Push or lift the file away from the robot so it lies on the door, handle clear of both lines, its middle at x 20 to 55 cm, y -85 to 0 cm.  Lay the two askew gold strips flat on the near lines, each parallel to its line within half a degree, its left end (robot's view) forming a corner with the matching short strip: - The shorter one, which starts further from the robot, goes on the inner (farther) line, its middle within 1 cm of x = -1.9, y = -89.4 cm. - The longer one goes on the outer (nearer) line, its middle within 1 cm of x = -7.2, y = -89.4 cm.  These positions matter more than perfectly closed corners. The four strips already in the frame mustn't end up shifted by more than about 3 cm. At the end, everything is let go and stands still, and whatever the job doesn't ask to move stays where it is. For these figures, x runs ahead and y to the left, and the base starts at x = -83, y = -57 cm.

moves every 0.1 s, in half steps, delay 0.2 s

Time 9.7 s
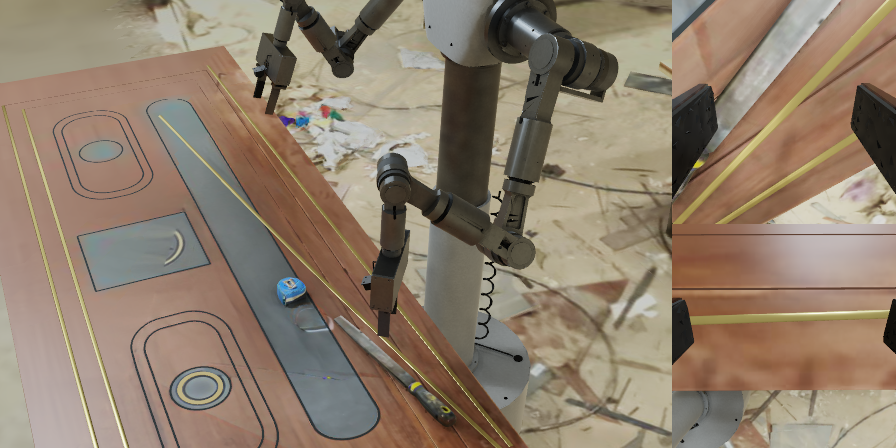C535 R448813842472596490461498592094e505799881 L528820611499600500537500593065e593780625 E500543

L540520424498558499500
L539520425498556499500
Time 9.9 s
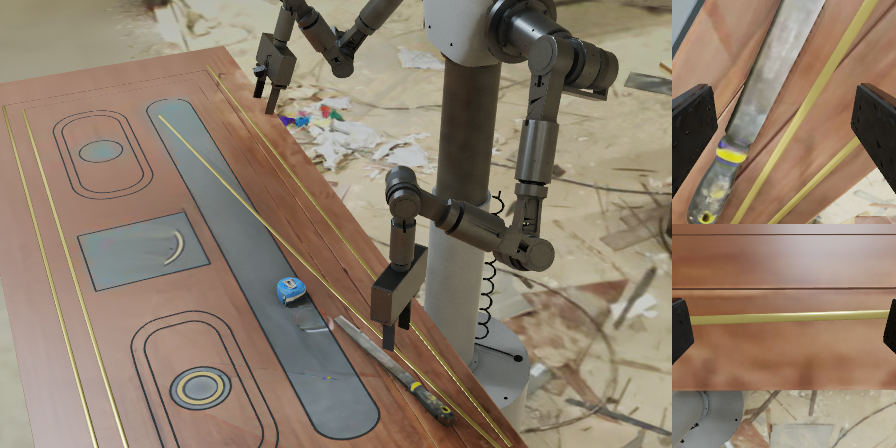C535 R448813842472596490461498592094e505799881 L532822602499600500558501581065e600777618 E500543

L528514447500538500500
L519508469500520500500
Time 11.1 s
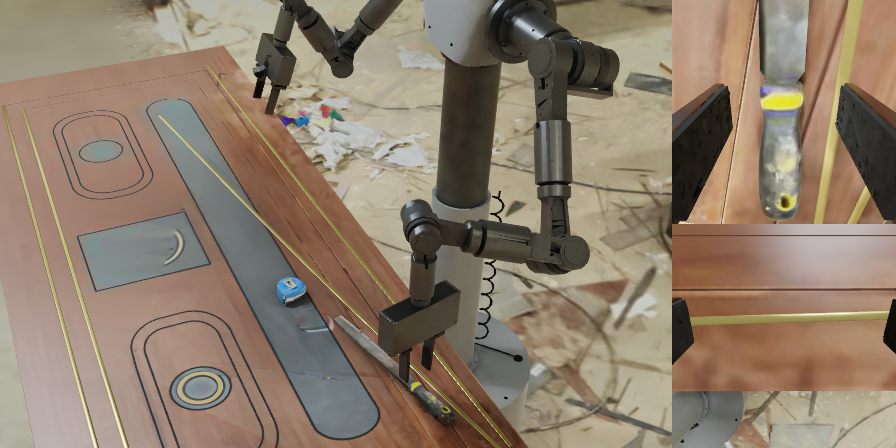C535 R448813842472596490461498592094e504799881 L539830589499600499581501559050e611771611 E500543

L498534495
L499520497
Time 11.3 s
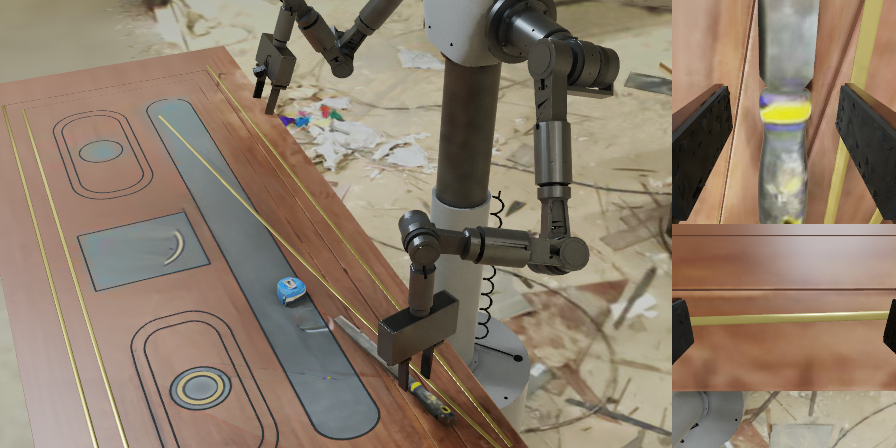C535 R448813842472596490461498592094e504799881 L539837588499600499581501559050e611773612 E500543

L498510499
hold
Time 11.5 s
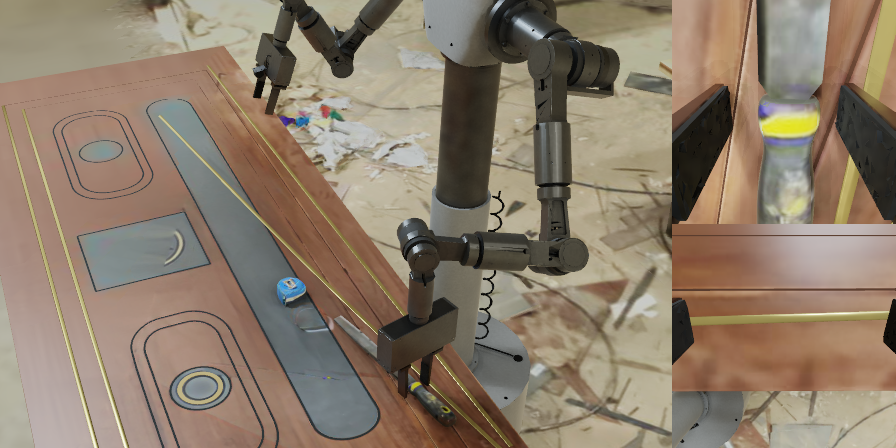C535 R448813842472596490461498592094e504799881 L538839588499600499581501559050e611774613 E500543

hold
hold
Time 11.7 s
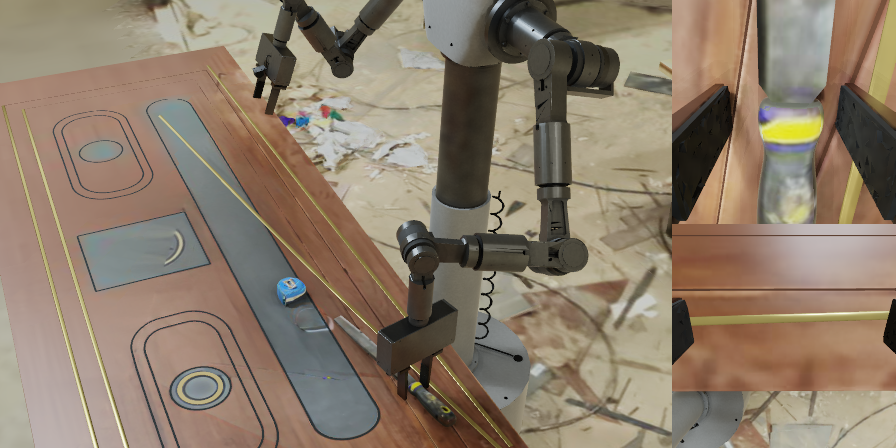C535 R448813842472596490461498592094e504799881 L539840588499600500581501559050e611774613 E500543

L500500500500500500460
L500500500500500500460
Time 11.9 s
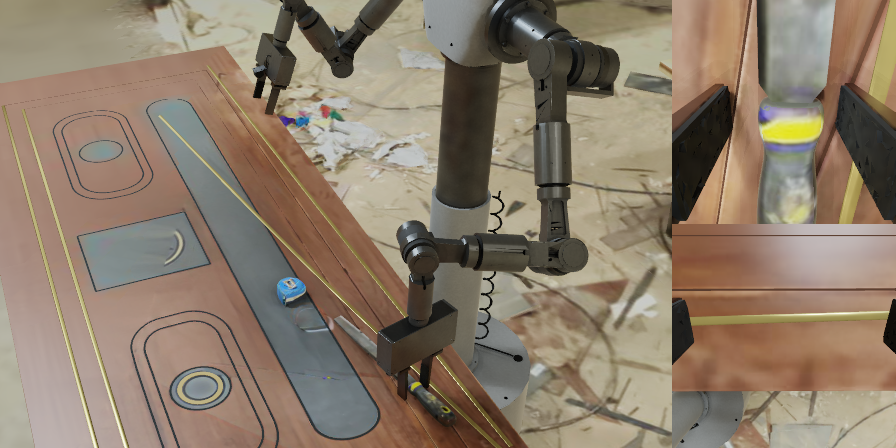C535 R448813842472596490461498592094e504799881 L539840588499600500581501559050e611774613 E500543

L500500500500500500470
L500500500500500500472
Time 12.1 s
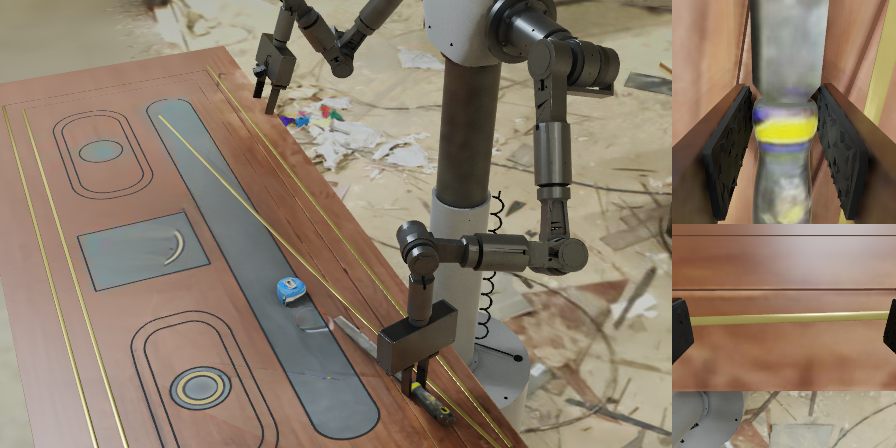C535 R448813842472596490461498592094e504799881 L538840588499600500581501559029e611774613 E500543

L500500500500500500472
L500500500500500500472
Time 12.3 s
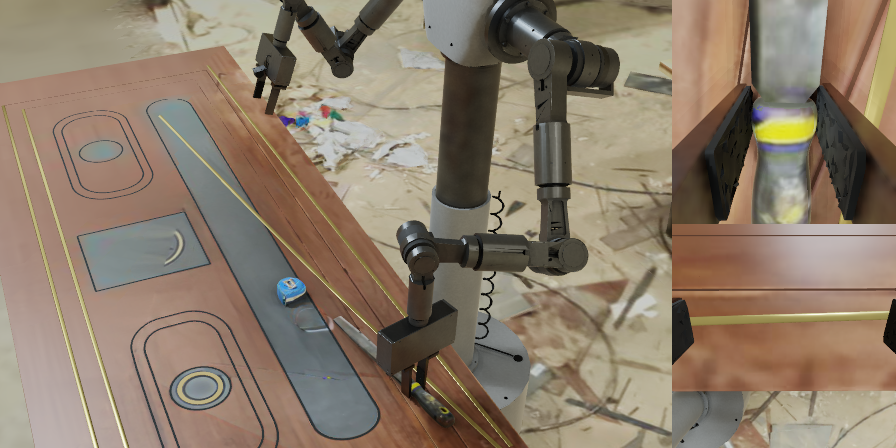C535 R448813842472596490461498592094e504799881 L538840588499600500581501559029e611774613 E500543

L500486500
L500474500
L479458504500492500490
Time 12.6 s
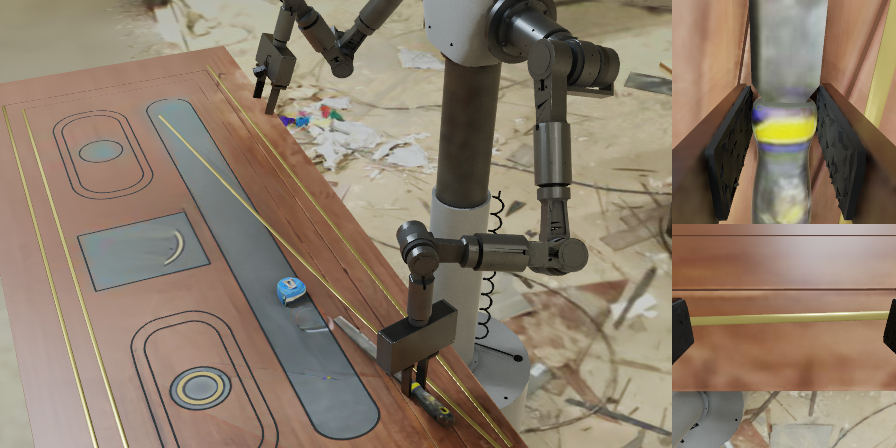C535 R448813842472596490461498592094e504799881 L539839588500600500581500559029e611774613 E500543

L456442508500484500490
L424466512500476500490
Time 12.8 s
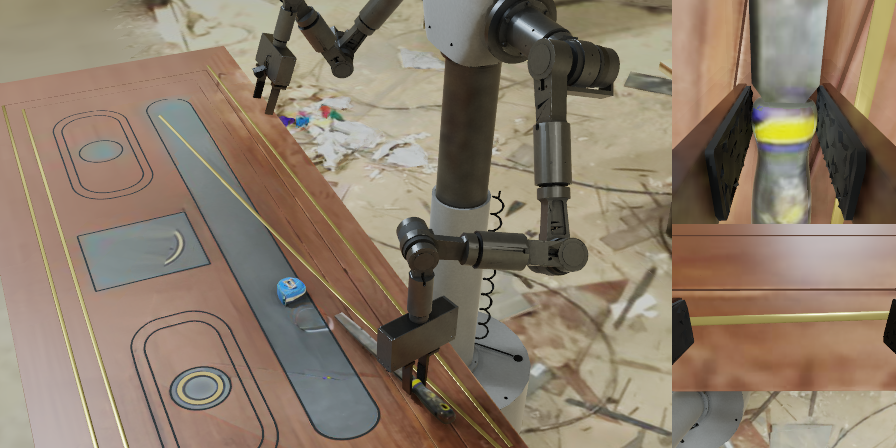C535 R448813842472596490461498592094e504799881 L539837588500600500580500560029e609773613 E500543

L402496518500468500490
L396504522499466502490
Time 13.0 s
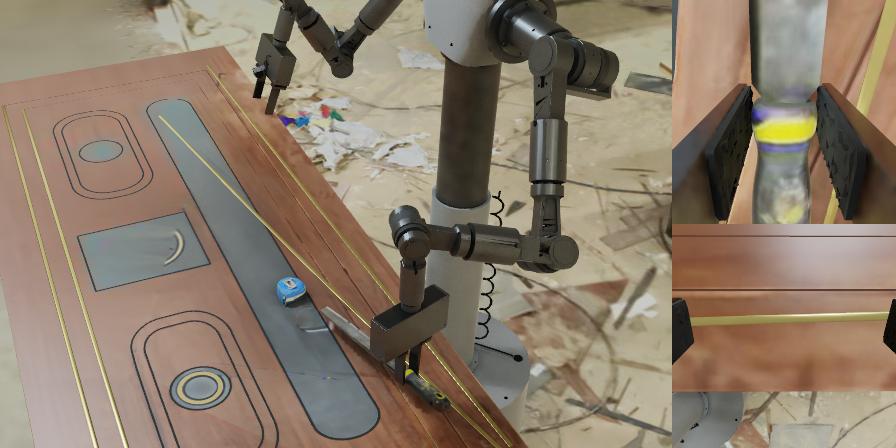C535 R448813842472596490461498592094e504799881 L531831589500600500573500569029e600771614 E500543

L396502520499466502490
L396502520500466500490
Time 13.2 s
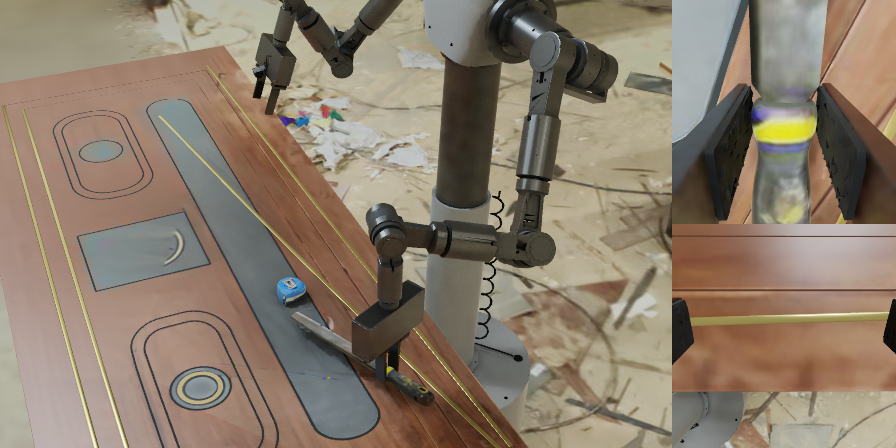C535 R448813842472596490461498592094e504799881 L520832592501600500563500578029e590770617 E500543

L395502519500466500490
L395502519499464502490
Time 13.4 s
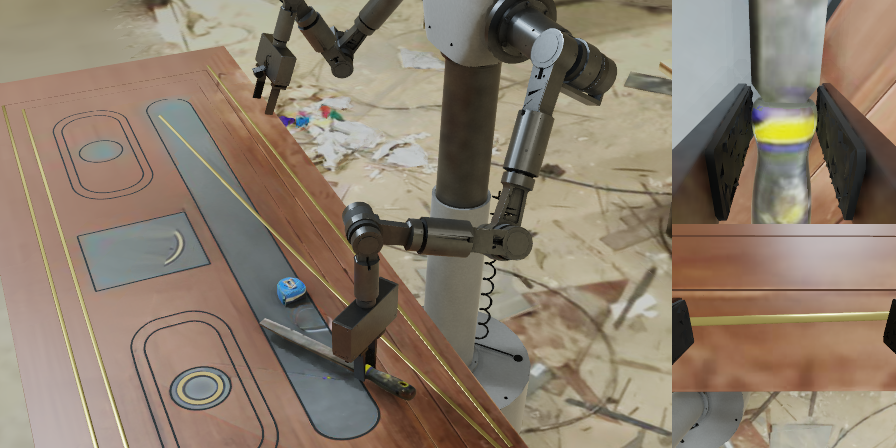C535 R448813842472596490461498592094e504799881 L509832593501600500551500586029e579768620 E500543

L395502519499464502490
L398502521500468500490
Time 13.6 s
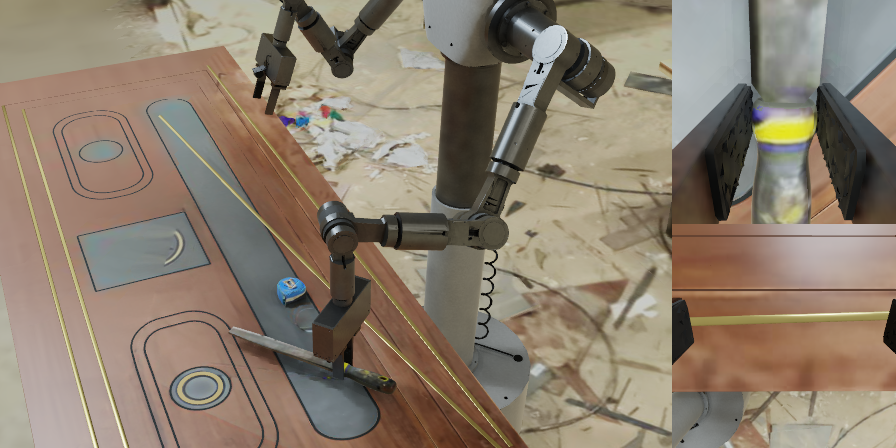C535 R448813842472596490461498592094e504799881 L498833595501600499538500592029e568764625 E500543

L403500520500470500490
L431498515499480502490
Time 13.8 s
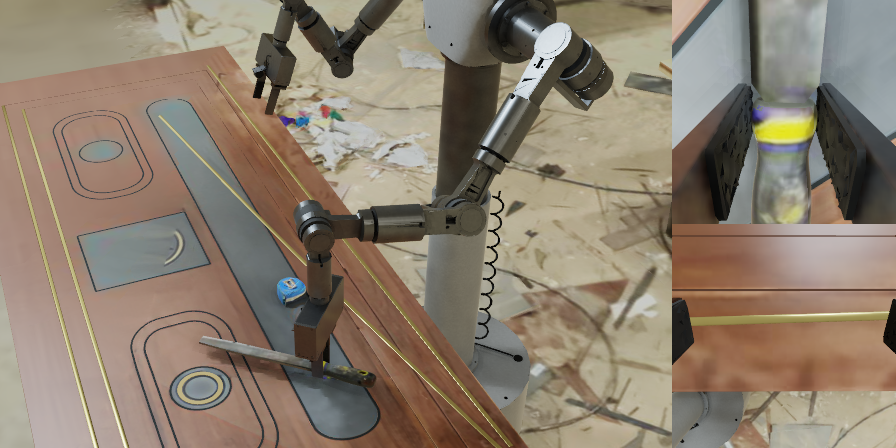C535 R448813842472596490461499592094e504799881 L487834597501600500526500597029e557756629 E500543

L459496509499488502490
L480496502
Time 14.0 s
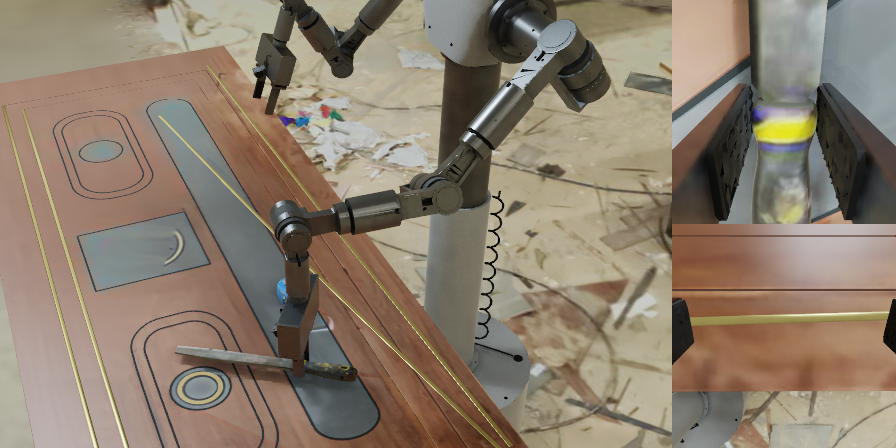C535 R448813842472596490461498592094e504799881 L478834600500600500518500598029e549749633 E500543

L494496500
hold
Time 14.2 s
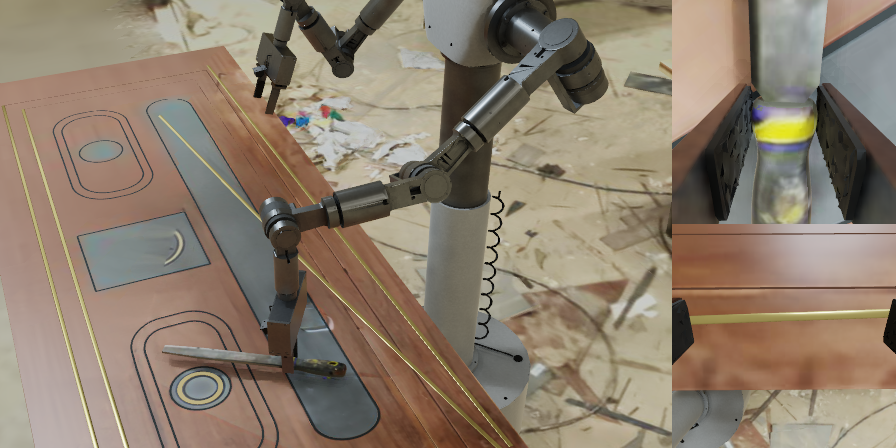C535 R449813843472596490461498592094e505799881 L476834600500600500515500599029e545746635 E500543

hold
hold
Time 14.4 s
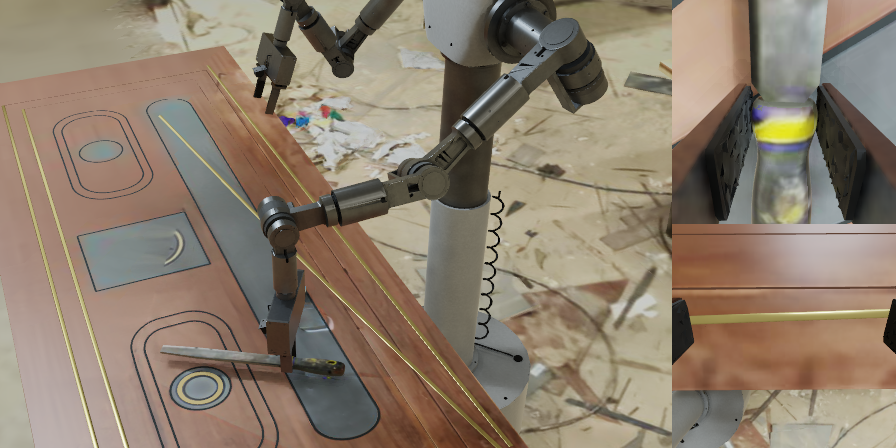C535 R449813843472596490461499592094e505799881 L476834600500600499515501599029e545745635 E500543

L500504500
L500510500
L500522500
L500532500
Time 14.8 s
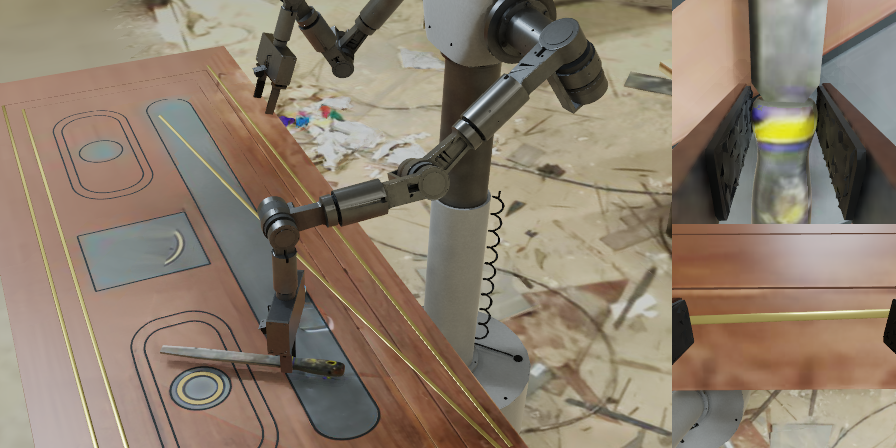C535 R449813843472596490461498592094e505799881 L476835600500600499515501599029e545745635 E500543

L499524502
L499512502
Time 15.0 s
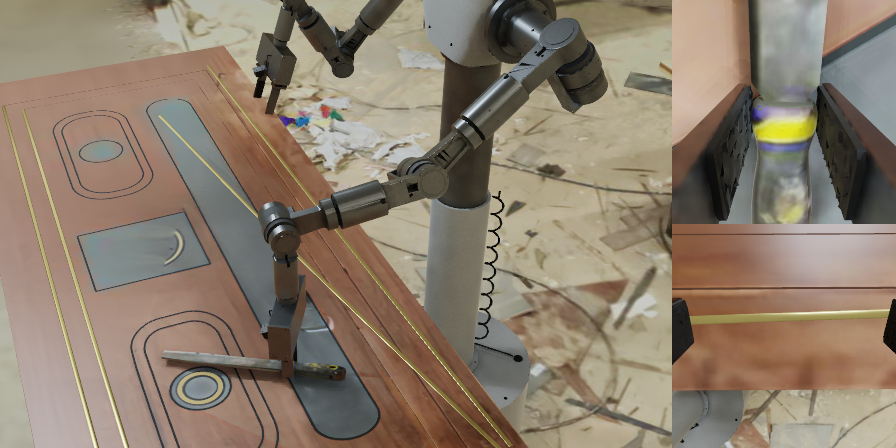C535 R449813842472596490461498592094e505799881 L476838599500600499515501599029e544744636 E500543

L498504499
Le495490502
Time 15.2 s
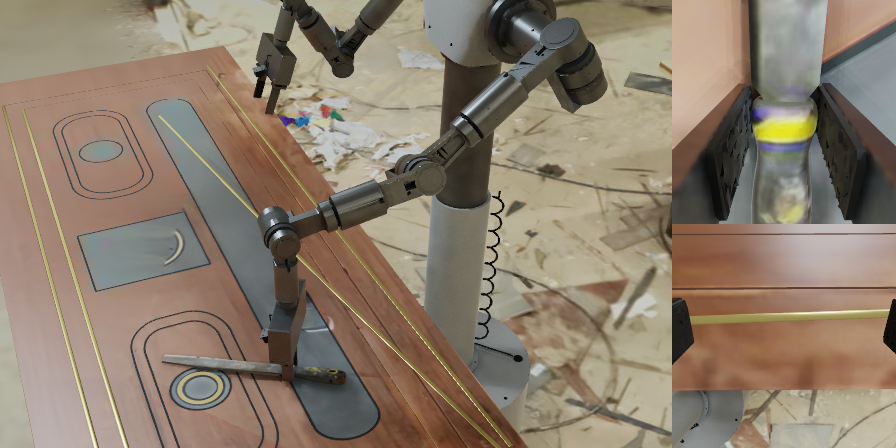C535 R449813842472596490461499592094e505799881 L476840599500600499515501599029e543743636 E500543

hold
hold
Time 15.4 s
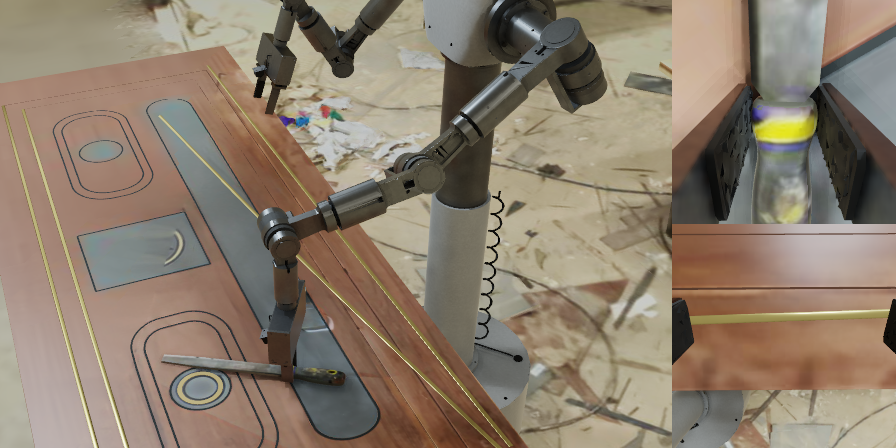C535 R449813842472596490461498592094e505799881 L476840599500600499515501599029e543742637 E500543

hold
R500500500500500500460 L500500500500500500516
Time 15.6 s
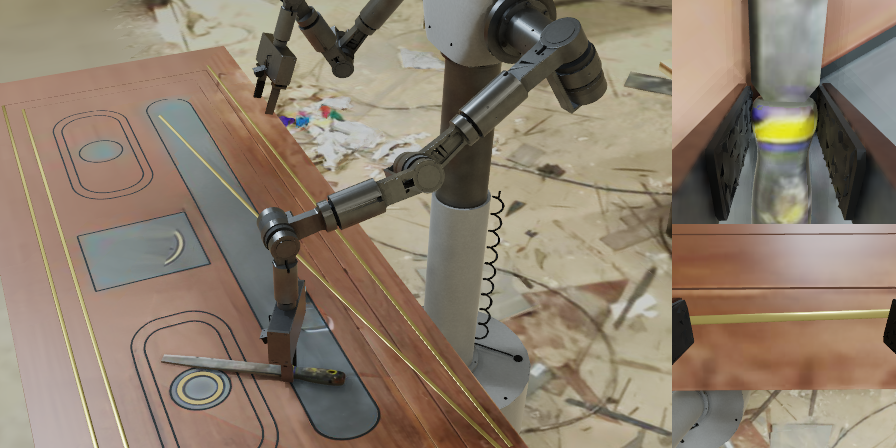C535 R449813842472596490461498592094e505799881 L476840599500600499515501599029e542742637 E500543

R500500500500500500460 L500500500500500500516
R500500500500500500460 L500500500500500500511
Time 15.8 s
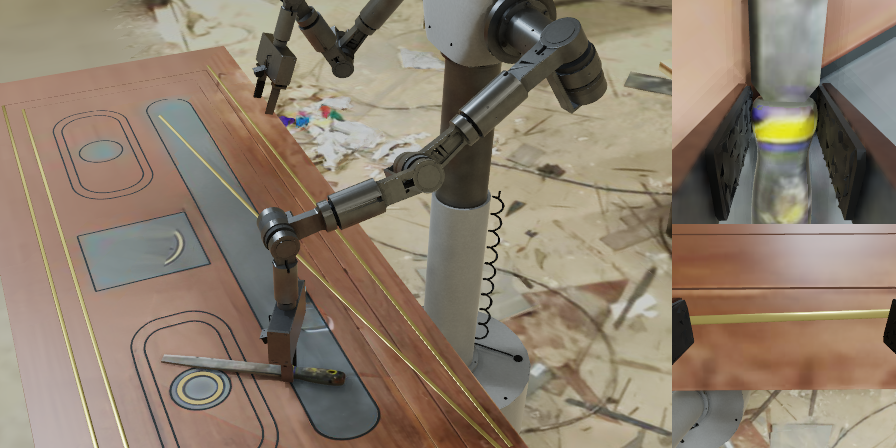C535 R449813842472596490461498592084e505799881 L476840599500600499515501599031e542742637 E500543

R500500500500500500464
R500500500500500500479
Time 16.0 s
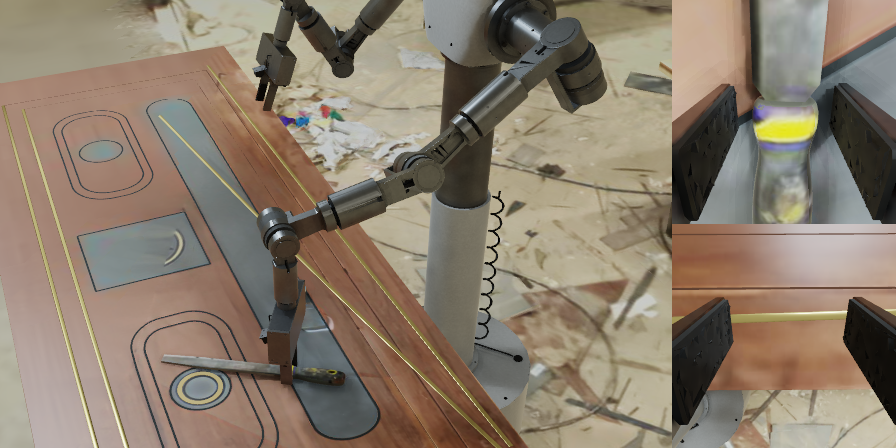C535 R449813842472596490461498592038e505799881 L476839599500600499515501599044e542742637 E500543

hold
hold
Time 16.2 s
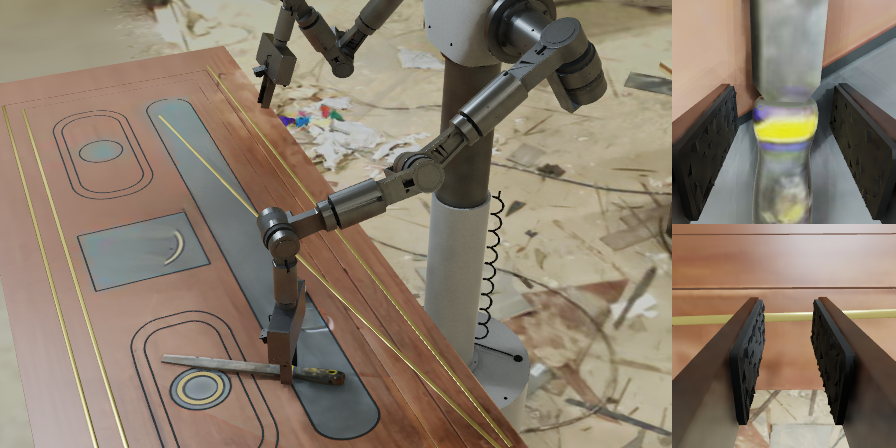C535 R449813842472596490461498592020e505799881 L476839599500600499515501599044e542742637 E500543

hold
hold
